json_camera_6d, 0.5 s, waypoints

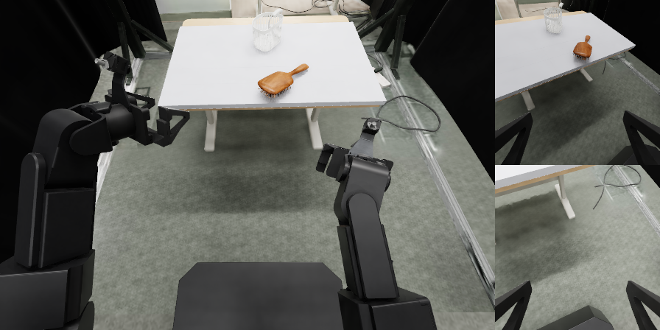R 252 -7 547, 29 -16 94, 92 30 -23, 99. L -165 -114 450, 53 -40 75, 84 38 -39, 99. Base. Camera 572, -2 -49 -87
{"right": {"position": [0.252, -0.007, 0.547], "rotation": [0.250, -0.938, -0.240, 0.924, 0.305, -0.230], "gripper": 0.099}, "left": {"position": [-0.165, -0.114, 0.450], "rotation": [0.127, -0.837, -0.533, 0.841, 0.375, -0.389], "gripper": 0.099}, "base": [0.000, 0.000, 0.000]}

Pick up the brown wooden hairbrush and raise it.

{"right": {"position": [0.230, 0.009, 0.526], "rotation": [0.330, -0.924, -0.195, 0.897, 0.371, -0.240], "gripper": 0.099}, "left": {"position": [-0.150, -0.120, 0.406], "rotation": [0.128, -0.821, -0.557, 0.765, 0.439, -0.471], "gripper": 0.099}, "base": [0.000, 0.000, 0.001]}
